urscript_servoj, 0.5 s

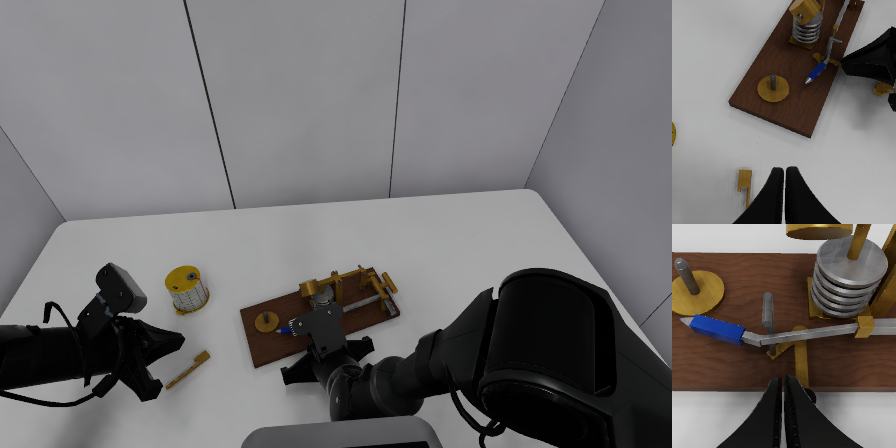R joints 60 121 -48 64 -35 -28, 304 4 36, 73 24 -64, 31 -95 -1, 0. L joints 5 72 -27 -66 40 106, 259 200 150, 46 -55 -70, -77 -64 0, 0. Camera -36 -13 635, 73 -4 -69, -7 -100 -1
servoj([1.0419, 2.1033, -0.8375, 1.1093, -0.6094, -0.4860]) # right
rq_move(255) # right
servoj([0.0831, 1.2488, -0.4682, -1.1601, 0.6989, 1.8555]) # left
rq_move(255) # left

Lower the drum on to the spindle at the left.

servoj([0.7269, 1.8390, -0.8176, 1.0249, -0.0752, -0.8931]) # right
servoj([0.0376, 1.6911, -1.0845, -0.7330, 0.9164, 1.6347]) # left
rq_move(54) # left
